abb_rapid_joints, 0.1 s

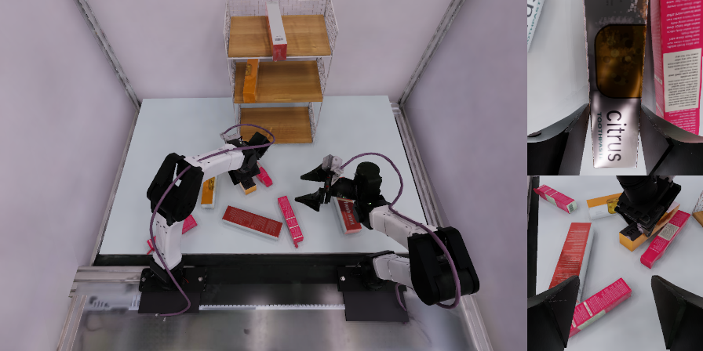R joints 14 69 21 38 -61 -7, 243 -97 160, 26 96 -9, 96 -26 -4, 77. L joints -37 117 82 -42 -27 -61, 360 99 32, 44 24 -87, 47 -88 0, 51. Camera -173 9 947, 50 1 -86, 0 -100 -2
T_ROB_R: MoveAbsJ [14.0,69.4,20.9,37.5,-61.1,-7.1], vmax, fine, tool0;
T_ROB_R: g_MoveTo 77.3;
T_ROB_L: MoveAbsJ [-37.0,116.8,81.6,-41.7,-27.3,-61.5], vmax, fine, tool0;
T_ROB_L: g_MoveTo 50.5;

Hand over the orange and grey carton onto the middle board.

T_ROB_R: MoveAbsJ [14.7,68.9,22.2,39.1,-61.9,-6.3], vmax, fine, tool0;
T_ROB_R: g_MoveTo 76.0;
T_ROB_L: MoveAbsJ [-37.0,117.9,81.8,-41.3,-26.6,-61.0], vmax, fine, tool0;
T_ROB_L: g_MoveTo 8.4;
